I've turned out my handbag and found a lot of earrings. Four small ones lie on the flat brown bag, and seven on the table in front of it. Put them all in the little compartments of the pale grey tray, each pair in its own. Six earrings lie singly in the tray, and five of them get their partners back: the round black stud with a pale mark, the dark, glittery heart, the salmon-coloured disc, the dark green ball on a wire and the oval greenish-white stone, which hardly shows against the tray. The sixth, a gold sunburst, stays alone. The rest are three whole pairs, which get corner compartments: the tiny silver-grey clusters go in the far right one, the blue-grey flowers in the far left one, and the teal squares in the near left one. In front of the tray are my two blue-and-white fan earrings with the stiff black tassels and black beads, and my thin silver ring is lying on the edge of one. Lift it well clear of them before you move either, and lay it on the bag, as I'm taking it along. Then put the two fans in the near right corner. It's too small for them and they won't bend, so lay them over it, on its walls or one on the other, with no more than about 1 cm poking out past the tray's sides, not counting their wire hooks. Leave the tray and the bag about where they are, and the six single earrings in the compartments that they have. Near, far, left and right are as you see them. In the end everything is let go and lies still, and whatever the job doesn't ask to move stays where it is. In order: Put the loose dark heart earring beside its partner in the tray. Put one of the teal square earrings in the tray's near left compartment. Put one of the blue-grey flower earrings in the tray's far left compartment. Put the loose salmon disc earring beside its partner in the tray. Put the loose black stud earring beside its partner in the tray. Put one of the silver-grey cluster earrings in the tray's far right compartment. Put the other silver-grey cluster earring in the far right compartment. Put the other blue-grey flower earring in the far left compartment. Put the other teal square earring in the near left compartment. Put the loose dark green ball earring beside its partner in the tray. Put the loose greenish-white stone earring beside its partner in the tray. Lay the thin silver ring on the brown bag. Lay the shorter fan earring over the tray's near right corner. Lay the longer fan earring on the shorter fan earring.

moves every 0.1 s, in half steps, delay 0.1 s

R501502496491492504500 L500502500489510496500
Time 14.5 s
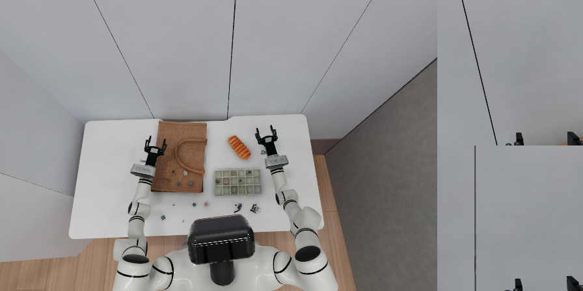C569 R552784381479499598598496521060e576742266 L427787369515508598597520483060e422745249

R500504490480484508500 L502504498478522489500
R512504482476484507500 L492502498475524495500
R515504479475486503500 L490502498474522498500
R511502476473486500500 L494500499471520500500
R510500472471488500500 L496496499471520502500
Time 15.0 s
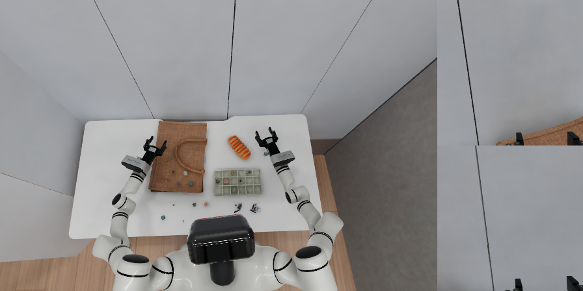C569 R551786377466516593594507533060e590737262 L429789369534526591593504464060e409738251

R512500466472490498500 L496494499470518506500
R508500461472490498500 L498494500468516505500
R507500459470492496500 L501492496468514507500
R507498457471494494500 L501490496468512507500
R504496452471494492500 L506488493467510509500e481418551
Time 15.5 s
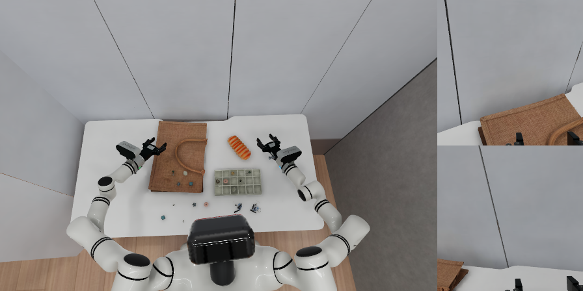C569 R552786367459542581591516538060e605726258 L430790366545555571588488453060e395717262

R505500448469496491500 L508486490467508511500
R502498445469498491500 L514486485468506514500
R502500443472498490500 L514486483468504514500
R500498443472498490500 L517484479468502514500
R502498441472500488500 L520486474468500514500
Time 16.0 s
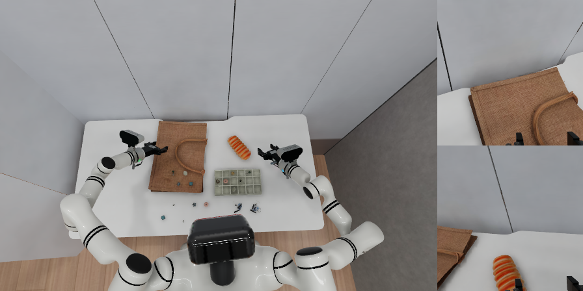C569 R552786353462566565592520534060e610721256 L432789360540578548589480459060e395696275

R500492445472500488500 L526486465468498514500
R498492444472500488500 L531486460468496514500
R500490445474502488500 L535486452470496516500
R498492442474502486500 L539486445472494516500e536454524
R499494467486500491500 L528488467483498511500e514482509
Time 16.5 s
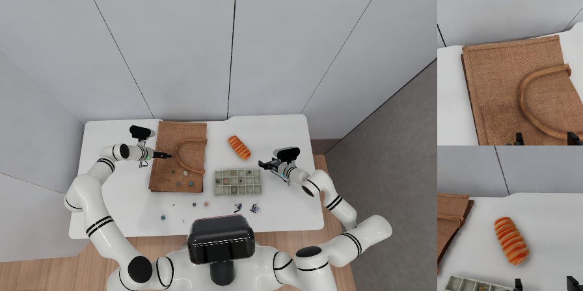C569 R552785337471584546595518526060e612713261 L439788347526593524594480473060e404680285

R496492472489498494500 L526492465488500508500
R500496461483502492500 L528498445481492510500
R497496458481502492500 L537494441481494510500
R496496460483502492500 L536492446486494509500e519478508
R497494458483502492500 L535496440488494510500
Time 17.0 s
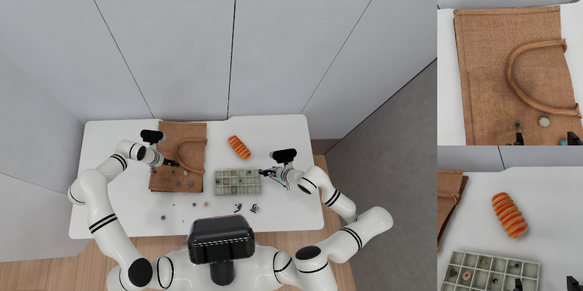C569 R552784328477591534596516522060e611709267 L446787335518598512597484483060e410674288

R497494458483502492500 L536496436488496510500
R499496475489502494500 L525494462492500507500
R498498473489502494500 L525496460495498505500
R498498463485504493500 L530498445492492507500e507496504
R495496456483502492500 L539498435490496506500e511498506
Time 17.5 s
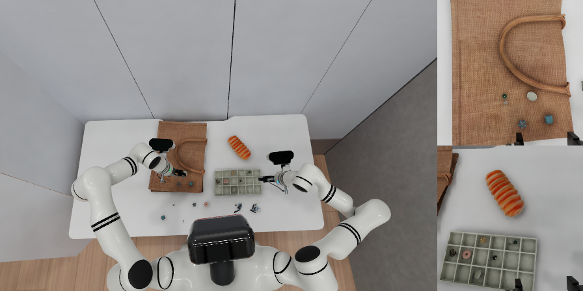C569 R552784320483596524598513517060e609706272 L452786323511599505599489491060e413671289

R496496472491500496500 L525500460495500503500
R494498470489502496500 L523500458497500503500
R495498458485504493500 L530498447497496505500
R494496454483504492500 L539498435494498507500e516508510
R494498472489502496500 L527498461e499522506
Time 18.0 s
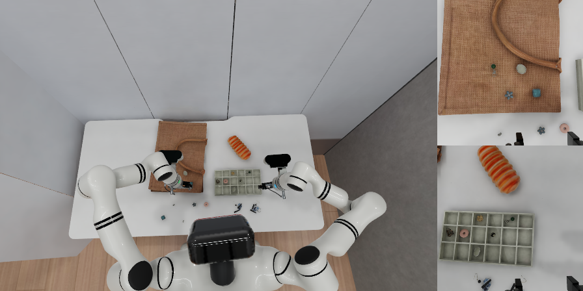C569 R552783310490599512599509511060e606704277 L460786309507600501600493497060e417669290

R494498470489502496500 L523502458497500503500
R497500458485504493500 L524504444499494506500
R494498454483504492500 L534500436499500504500
R494498470489502496500 L527498459e506526510
R495500476493502496500 L521500468500502502500e498538508
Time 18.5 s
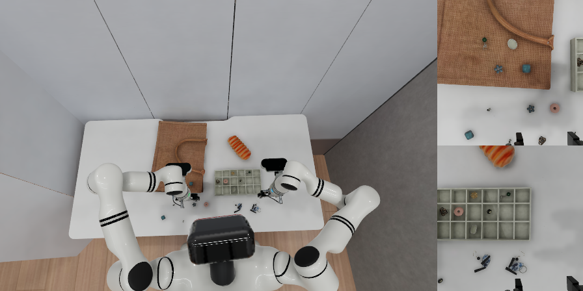C569 R551783300496600500600504507060e603704282 L467786297503600500600497500060e422671293

R498500473493504496500 L514504464
R496500472490500498500 L516504463497500503500
R496500479493500496500 L514500474e509528508
R498500483495502497500 L512500480e501532504
R495498487 L508502481500498500500
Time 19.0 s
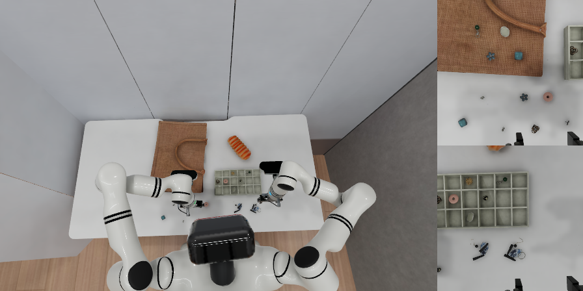C569 R551783295499600494600502504060e601704283 L471786290501600500600499501060e423678294

R497500487496500499500 L508502483
R497500487 L507500485
R499500487496502499500 L509500488500502502500e507522504
R499500487495500497500 L509500488e507526504
R498500491 L504502489
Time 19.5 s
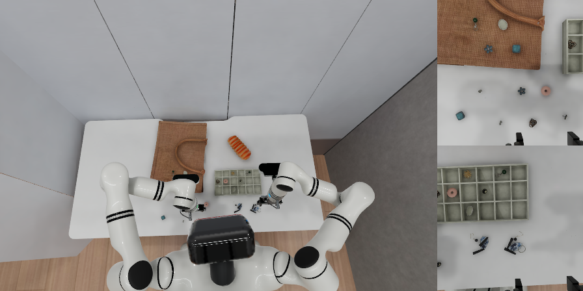C569 R551783291500600490600500503060e600704284 L473786286500600500600500502060e424681295

R497500497 L499500494
hold
hold
hold
L502530490500510500468
L504558482500522500468
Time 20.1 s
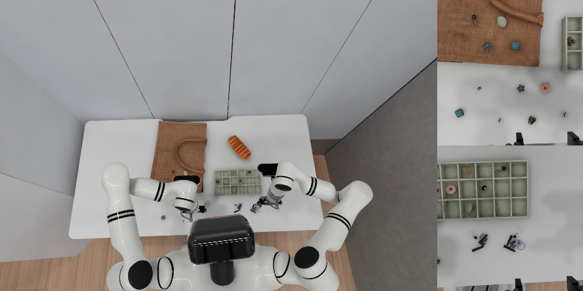C569 R550783291501599490600500503060e599704285 L473787286500600500600500501054e425684295

L505552477498522500479
L507552477500522500495e505568497
L507558479500524500500e502580492
L504558472496520501500
L502536482498512500500
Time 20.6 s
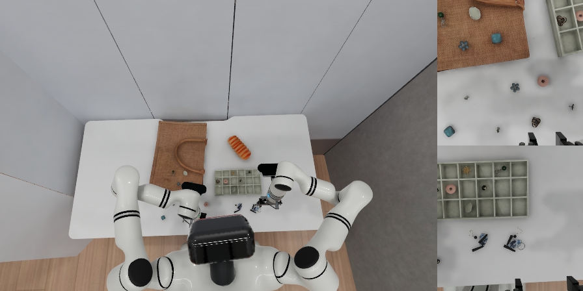C569 R550783291501599490600500503060e599704285 L474801281500600500598500480029e427698295

L505530487500512500500e495546487
L504530489500512500500e492552482
L503528484498508500500
L500522490498508500500
L502520492498508500500
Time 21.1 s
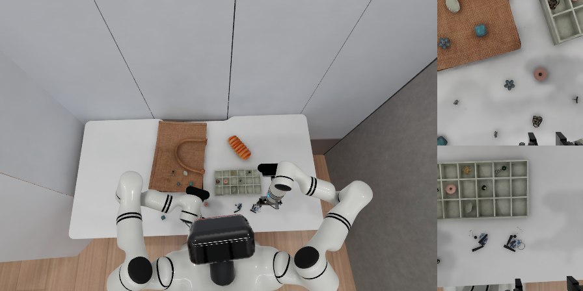C569 R550783291501599490600500503060e599704285 L474808278500600500595500470029e426708292

L503516495500506500500e492538482
L503514495500506500500e488544479
L500516490
L500516492500504500500
L501512494
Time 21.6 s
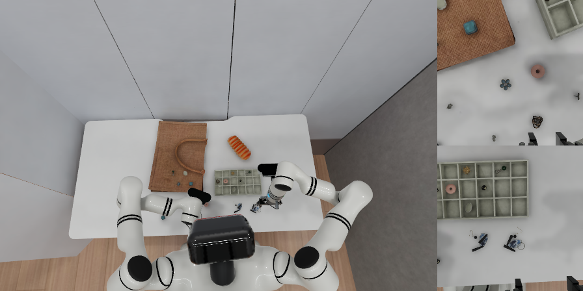C569 R550783291501599490600500503060e599704285 L475812277500600500594500465029e425714289

L503504497e494518489
Le492514490
hold
hold
hold
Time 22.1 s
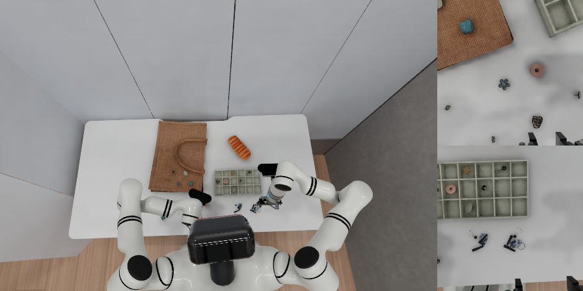C569 R550783291501599490600500503060e599704285 L475813277500600500593500464029e425717288

L502522502498504500500
L503538507500506500500
L503538507500504500500
L503524503e495534476
L502520502500502500500e491536474
L500522498
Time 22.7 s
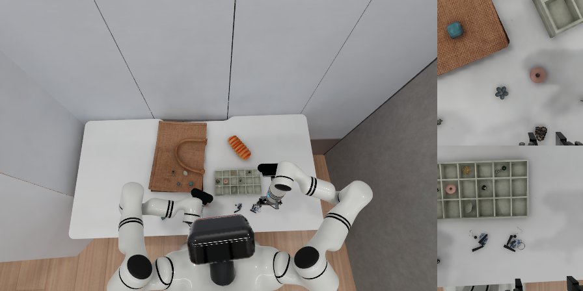C569 R550783291501599490600500503060e599704285 L475821279500600500591500459029e425721285

L500520500
L500516500
L500514500e496524479
L502516500500502500500e495526476
L500512498
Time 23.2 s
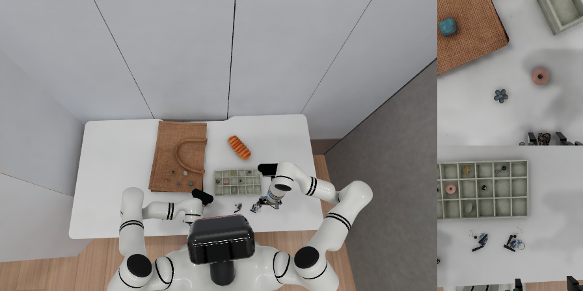C569 R550783291501599490600500503060e599704285 L476825279500600500591500459029e425726281

L500508498
L500506500
L500504500e497512487
L498504502e494510489
L498504500
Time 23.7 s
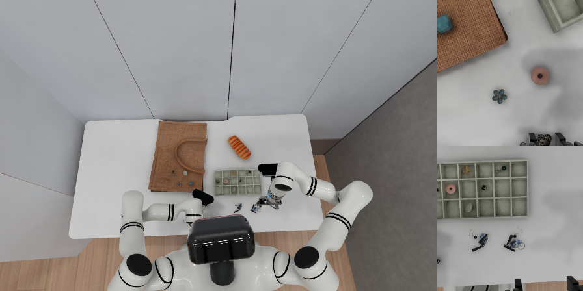C569 R550783291501599490600500503060e599704285 L476826279500600500591500458027e425728279

L498504502
L498504502
L498504502
L498504502
L498504502
L498504502
L498504502
L498504502
L498504502
L498504502
L498502502500500500473
L498500502500500500473
L498500500500500500485
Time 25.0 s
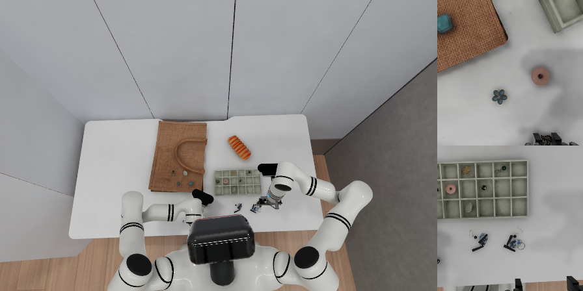C569 R550783291501599490600500503060e599704285 L476826279500600500591500458015e424728280

L498500500500500500485
L498500500500500500485
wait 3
L503464505
L504430509
L517436536
L523458556504502499490
L529468566e524484520
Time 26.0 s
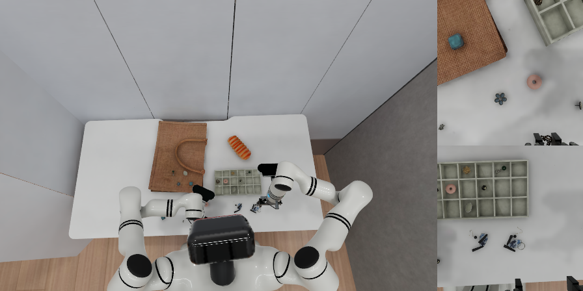C569 R550783291501599490600500503060e599704285 L479815284501600501591499458015e426724283

L516480538
L523494538
L530500550
L539498568502498498490
L527498545
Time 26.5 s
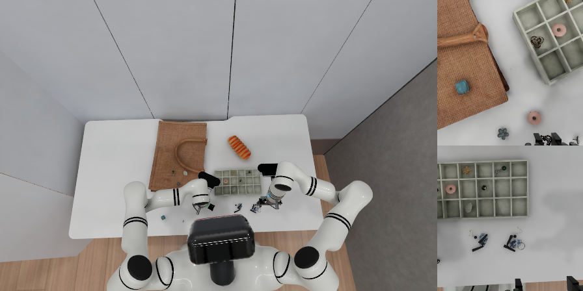C569 R550783291501599490600500503060e599704285 L484812296501600502591500458015e431721287

L528498543
L531498554500500498490
L539496566
L528498543
L530500541502498498490
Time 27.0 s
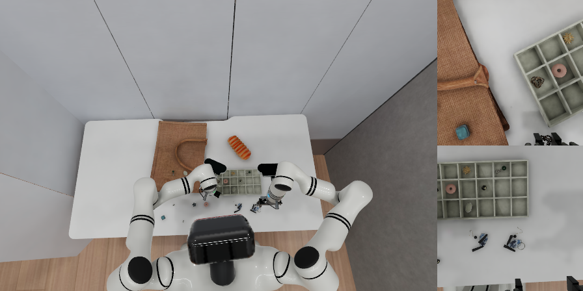C569 R550783291501599490600500503059e599704285 L491812311501600503591500458015e441718290

L531504548
L530502550
L525502536
L521500525
L517508516502500498490
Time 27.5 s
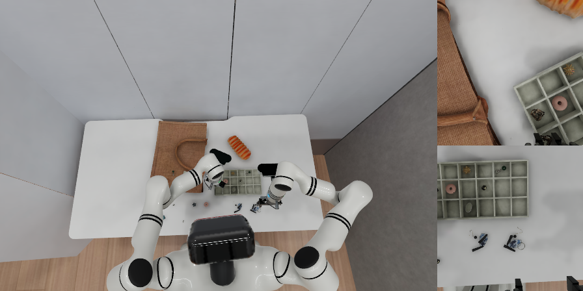C569 R550783291501599490600500503059e599704285 L496813321502600504591500459015e451716290

L514514511
L509514508
L509512508
L509512506
L509510506e520492500
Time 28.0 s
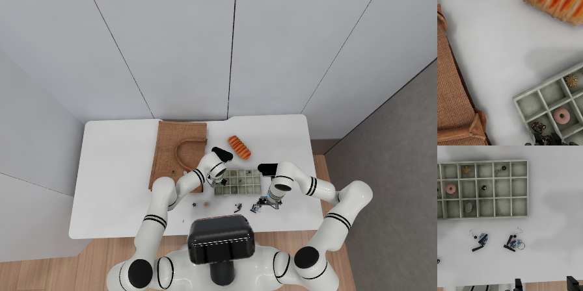C569 R550783291501599490600500503059e599704285 L497816324502600505591500458015e456716289

L509508504e518490500
L507504506500500500514
L504506501500500500507
L504504499
L505502497
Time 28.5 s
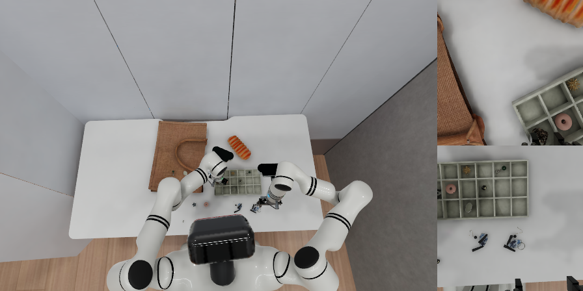C569 R550783291501599490600500503059e599704285 L498818325502600505591500459023e459715289

L502500498
hold
L490470492500506500507
L477440483500510500507
L450456477500514502505
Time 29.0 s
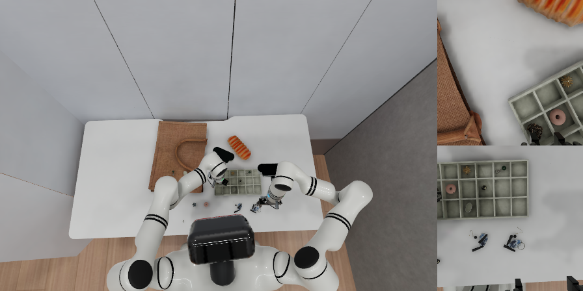C569 R550783291501599490600500503059e599704285 L497812322503600504590499455028e452714290

L435484472500516502500
L430498462498514502500
L432500465498514502500
L432502463500514502500
L432504463500514502500
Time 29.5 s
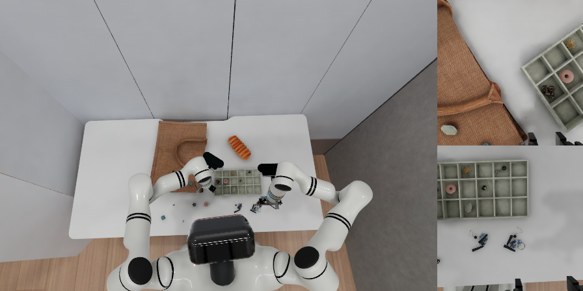C569 R550783291501599490600500503059e599704285 L483810315502600503583500444028e434713292

L435504461498514502500
L434504463500514502500
L436504464500514500500
L434504463498514500500
L434504463498512502500
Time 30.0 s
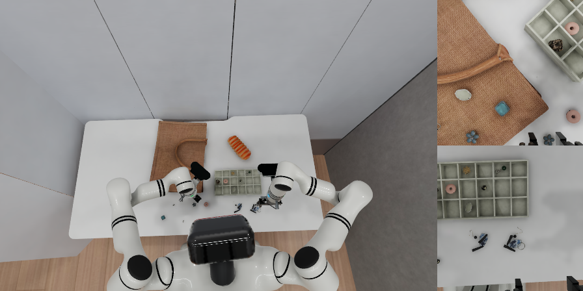C569 R550783291501599490600500503059e599704285 L468811305502600502574500433028e418712287

L434504463500512502500
L437502462500514502500
L435502461500514502500
L437504462498514502500
L435504461498514502500
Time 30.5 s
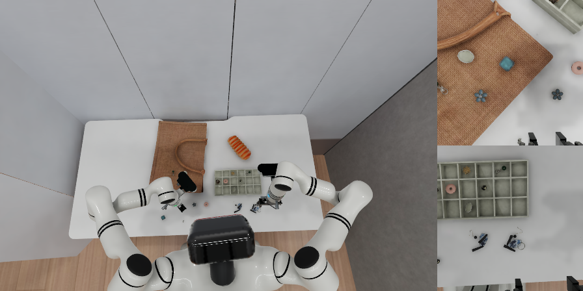C569 R550783291501599490600500503059e599704285 L452812295501600501564500423028e404709280

L436504464500512500500
L442502467500510500500
L458502475500508502500
L469502481500506502500
L473502484500506500500
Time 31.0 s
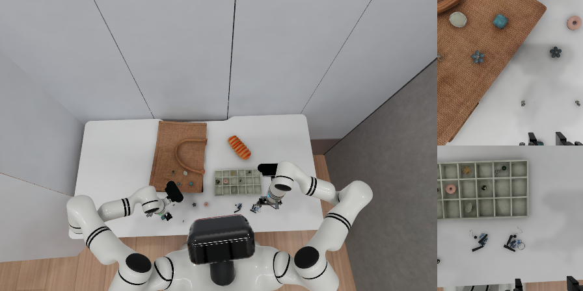C569 R550783291501599490600500503059e599704285 L439813287500600501555500416028e394705272

L472500486500504500500
L478500487500504500500
L482500488e488502481
L484502490498502502500e490504481
L486502491498502502500
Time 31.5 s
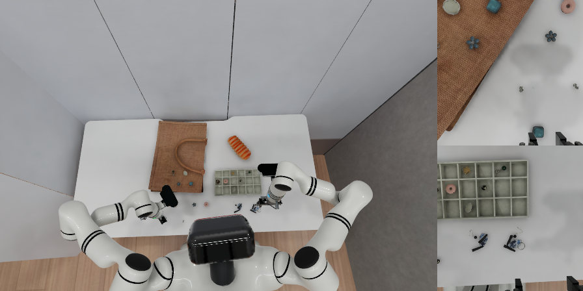C569 R550783291501599490600500503059e599704285 L434813284500600501551500414028e390703267

L488502491
L488500491500502500500
L489500494
L494500499
hold
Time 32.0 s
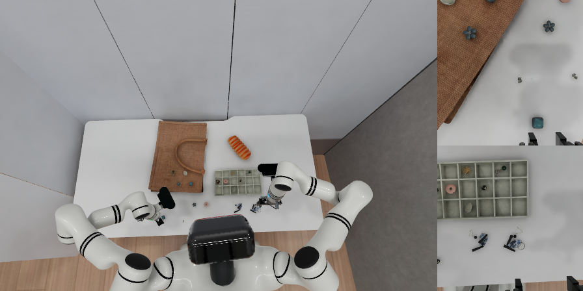C569 R550783291501599490600500503059e599704285 L431813282500600500550500413028e389703265

hold
hold
L503520503
L505536503
L510540500
L508526500
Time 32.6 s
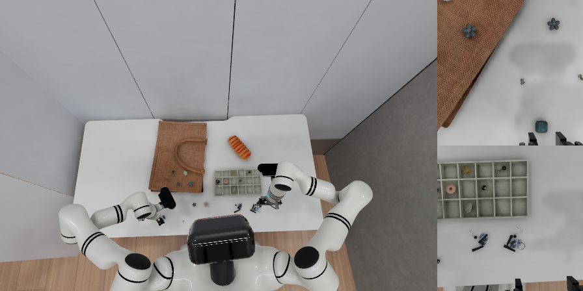C569 R550783291501599490600500503059e599704285 L431817283500600500550500413028e390706265

L506520499
L504520501
L502520498e503524488
L502516498e503524486
L503516497
